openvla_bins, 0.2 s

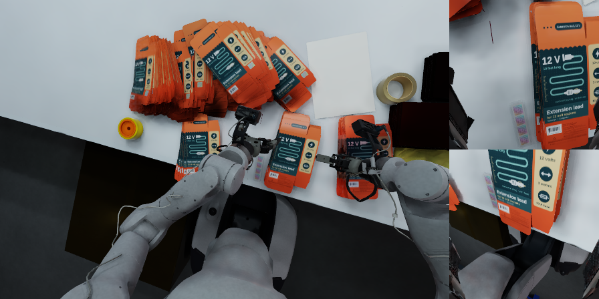R 330 35 638, -32 -14 94, 92 20 35, 121. L 123 -53 686, 53 -46 71, 85 31 -43, 116. Camera 859, -18 2 -98

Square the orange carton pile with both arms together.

128 127 127 129 128 128 255 128 128 128 129 128 128 255
